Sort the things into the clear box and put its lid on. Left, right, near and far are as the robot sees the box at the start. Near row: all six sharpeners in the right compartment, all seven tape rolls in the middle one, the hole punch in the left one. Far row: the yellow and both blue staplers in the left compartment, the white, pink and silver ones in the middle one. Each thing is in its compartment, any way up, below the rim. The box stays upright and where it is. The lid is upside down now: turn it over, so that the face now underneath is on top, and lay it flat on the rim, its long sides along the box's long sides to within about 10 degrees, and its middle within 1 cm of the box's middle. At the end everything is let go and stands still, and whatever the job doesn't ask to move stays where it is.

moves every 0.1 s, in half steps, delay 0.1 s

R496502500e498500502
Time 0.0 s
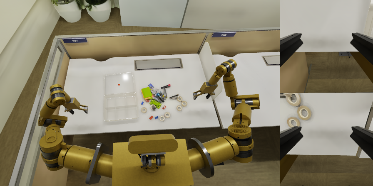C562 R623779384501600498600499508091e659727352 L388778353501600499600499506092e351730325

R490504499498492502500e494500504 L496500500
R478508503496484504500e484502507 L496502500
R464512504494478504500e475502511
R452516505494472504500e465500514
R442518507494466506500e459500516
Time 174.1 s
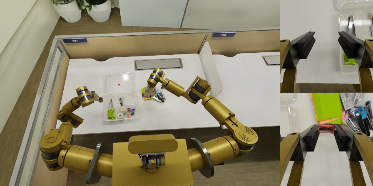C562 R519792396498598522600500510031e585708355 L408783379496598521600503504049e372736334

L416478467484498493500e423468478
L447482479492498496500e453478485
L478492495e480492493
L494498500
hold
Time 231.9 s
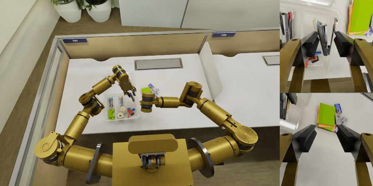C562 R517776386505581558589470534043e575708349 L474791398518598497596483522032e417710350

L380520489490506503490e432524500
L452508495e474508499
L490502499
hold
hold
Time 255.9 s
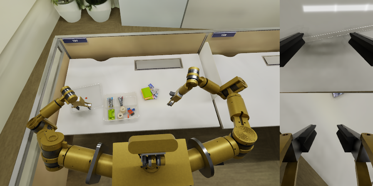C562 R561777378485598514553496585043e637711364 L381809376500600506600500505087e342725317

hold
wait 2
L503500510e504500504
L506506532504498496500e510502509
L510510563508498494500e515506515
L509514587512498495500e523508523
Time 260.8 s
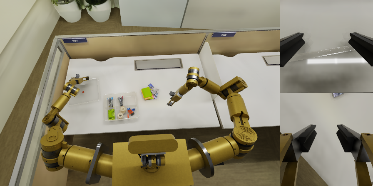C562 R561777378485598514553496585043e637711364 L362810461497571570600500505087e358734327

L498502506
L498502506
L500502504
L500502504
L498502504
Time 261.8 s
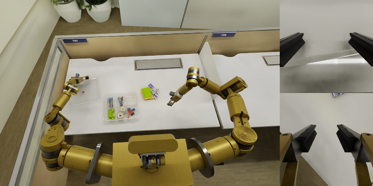C562 R561777378485598514553496585043e637711364 L361811463497571570600500505087e360733329

L500502506
L500500506
hold
hold
hold
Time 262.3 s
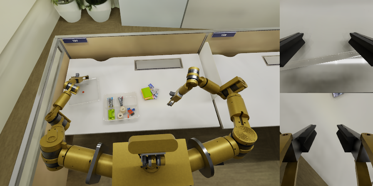C562 R561777378485598514553496585043e637711364 L361811464497571570600500505087e361733330

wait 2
L500502500
L498504500
L500506500
L500506500
L500506498
L500506498
L500506500
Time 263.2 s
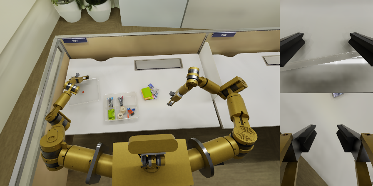C562 R561777378485598514553496585043e637711364 L361812465497571571600500505087e362733330

L500504500
L500504500
L500506500
L500506500
L500506500
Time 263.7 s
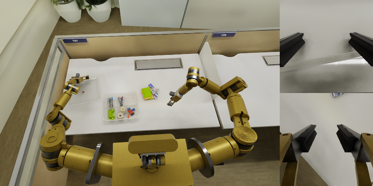C562 R561777378485598514553496585043e637711364 L361812465497571571600500505087e362733330

L500506500
L500506500
L500506500
L500506500
L500504498
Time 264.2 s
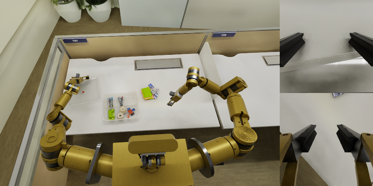C562 R561777378485598514553496585043e637711364 L361814465497571571600500505087e363734331

L500504500
L498506500
L500504500
L500500500
hold
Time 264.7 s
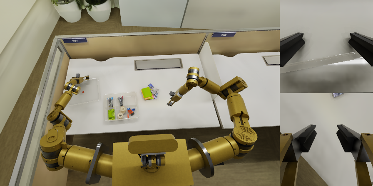C562 R561777378485598514553496585043e637711364 L361814466497570571600500504087e363734330

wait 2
L500498494
L501496486
L503500476496500500500
L502502472494500500500
L504500472494500500500
L504502472494500502500
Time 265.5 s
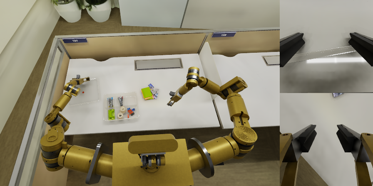C562 R561777378485598514553496585043e637711364 L363814460497573568600499505087e359734328

L504500472494500502500
L504502472494500500500
L501500484
L501500482496500500500
L505502474494500502500
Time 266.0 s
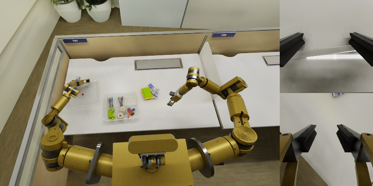C562 R561777378485598514553496585043e637711364 L364814454497576565600499506087e356734325

L505500474494502502500
L506500472494502500500
L504500472494500500500
L504500472494500500500
L503500474494500500500
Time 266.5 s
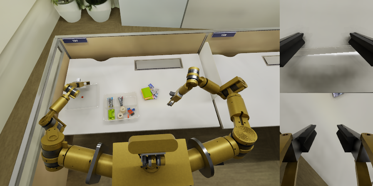C562 R561777378485598514553496585043e637711364 L366815446497580560600500505087e353733323

L501500482
L503500482496500500500
L505500474494500500500
L506500472494500500500
L504500472494502502500
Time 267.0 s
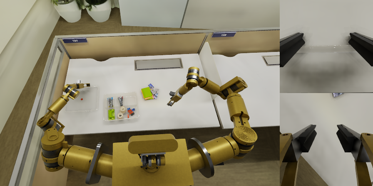C562 R561777378485598514553496585043e637711364 L367815440498583556600499505087e351733321

L503500474494502500500
L505500474494500500500
L503500474494500500500
L503500482
L501498480496500500500
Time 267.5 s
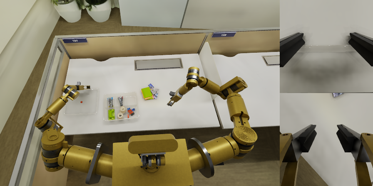C562 R561777378485598514553496585043e637711364 L369815433498586551600499504087e349732320

L505500474494500500500
L505500474494500500500
L505500474494500502500
L505500474494500502500
L506500472494500500500
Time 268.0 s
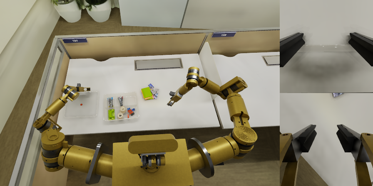C562 R561777378485598514553496585043e637711364 L370815426498589546600500505087e347731319

L506500472494500500500
L503500482
L503498482496500500500
L503500474494500500500
L505500474494500500500
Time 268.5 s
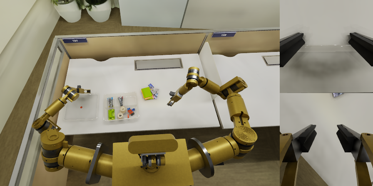C562 R561777378485598514553496585043e637711364 L371815419498591541600500505087e346731318

L505500474494500500500
L505498474494502500500
L505498474494502500500
L505500474494500500500
L503500482
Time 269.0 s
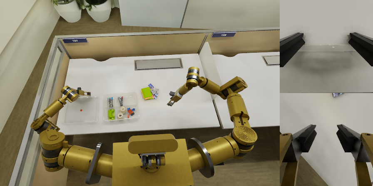C562 R561777378485598514553496585043e637711364 L373816412498593536600500505087e345730317

L503498482498500500500
L505500474494500500500
L506502472494500500500
L505500474494500500500
L506500472494502500500
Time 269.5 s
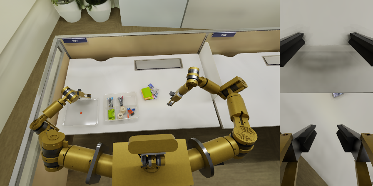C562 R561777378485598514553496585043e637711364 L374816405499595531600500505087e344729316

L505498474494500500500
L505500474494500500500
L505498484
L503500482496500500500
L503500474494500500500
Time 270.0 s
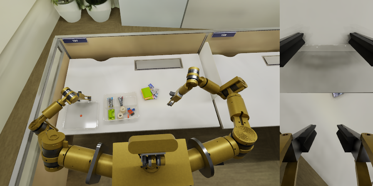C562 R561777378485598514553496585043e637711364 L376816399499596526600500505087e343729315

L505500474494500500500
L505500474494500500500
L505500474494500500500
L506500472494500500500
L506500472494500500500
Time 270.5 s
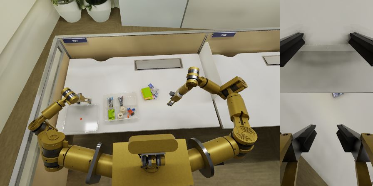C562 R561777378485598514553496585043e637711364 L377816391499598521600499505087e342729315

L503500482
L503500482496502500500
L505500474494502500500
L505500474494500500500
L505500474494500500500
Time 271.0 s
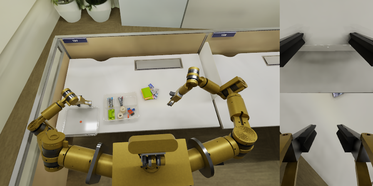C562 R561777378485598514553496585043e637711364 L379817385500599515600499505087e342729314

L505498474
L505500474494500500500
L504502470492500500500
L505500482
L500472502506500500500
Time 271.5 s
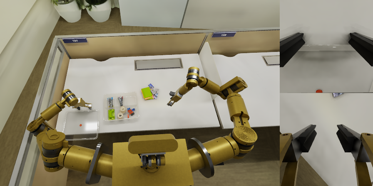C562 R561777378485598514553496585043e637711364 L380817378500599511600499505087e341728313

L497446518514500501500
L497438526516502501500
L497438524516502501500
L497438526516500501500
L497438524516500503500
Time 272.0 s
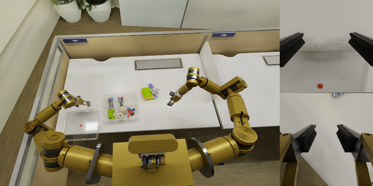C562 R561777378485598514553496585043e637711364 L380803382500597523600499505087e338725312

L499438526514500501500
L501438526510502501500
L499436526506500500460
L501434526502500500460
L501460520502500500469
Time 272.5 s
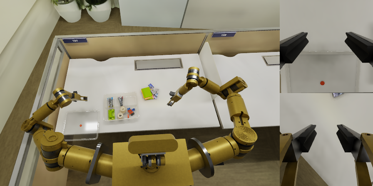C562 R561777378485598514553496585043e637711364 L379788388498596529600501505065e337722313

L505484512502500498489
hold
hold
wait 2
L498502502e500502498
L492504504502500504500e502504500
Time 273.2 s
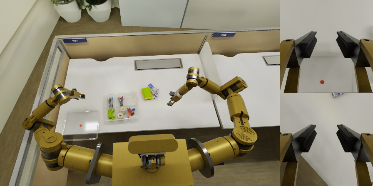C562 R561777378485598514553496585043e637711364 L379784390499595530600500505042e339721316

L484508505502498508500e504510500
L480514507503496510500e508514500
L473516511503496512500e510520501
L467520508503496514500e514526501
L465520510505492516500e516530499
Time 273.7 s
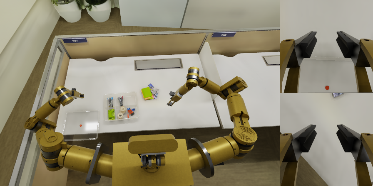C562 R561777378485598514553496585043e637711364 L372787393487593534599510509042e341725317

L459522508505492518500e518532497
L460522506507492518500e520538495
L458520504507490520500e523542491
L456518500507490522500e527544491
L458516494509490523500e527546485
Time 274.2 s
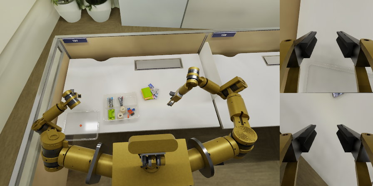C562 R561777378485598514553496585043e637711364 L359790396466586539594528520042e347734315

L459512490511488523500e527548482
L461510482511486523500e529550478
L463504474511486523500e532550474
L468500468511486521500e532550468
L470498460513486521500e532548464
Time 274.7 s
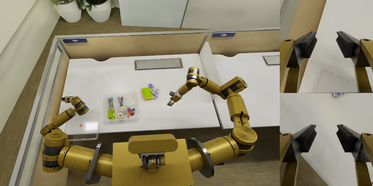C562 R561777378485598514553496585043e637711364 L347790393445572542583544535042e354745310

L473496452513484521500e530546460
L475492445511484519500e532544458
L479488439513484519500e533542454
L482486433513484519500e531540450
L484484429513484517500e531536450
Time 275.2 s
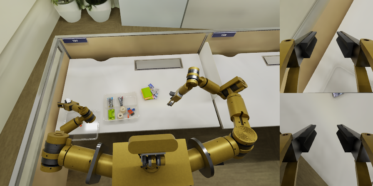C562 R561777378485598514553496585043e637711364 L338784378424551540564552556042e362758298

L488482425513484515500e529532448
L490480423511484515500e529528450
L494480424511486513500e527524451
L496480426511486513500e525520451
L498482430509486513500e525518455
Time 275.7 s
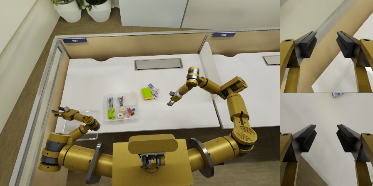C562 R561777378485598514553496585043e637711364 L335776358412534534547552571042e369765286

L500482436509488511500e520514459
L501484440508490508500e516510463
L501486448506492506500e514508469
L500488460506494504500e511506475
L502492470504496504500e509504482
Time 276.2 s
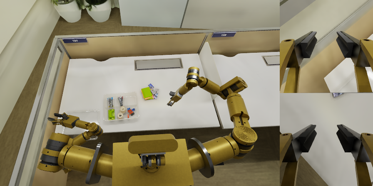C562 R561777378485598514553496585043e637711364 L334771344407524528536549579042e374768277

L501496482e507502490
L500500494e504502498
hold
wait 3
L502500500498502506500e500500498
L508500500491510520500e489496483
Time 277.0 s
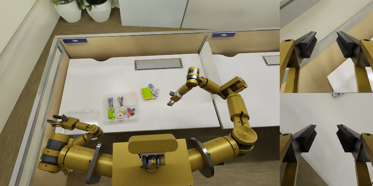C562 R561777378485598514553496585043e637711364 L335771341406522527534550580042e373767273

L518502497480522537500e476490463
L534512494469534550500e465482444
L557528487463548560500e458474430
L580546474458560564500e450466421
L597570453454570562500e448456419
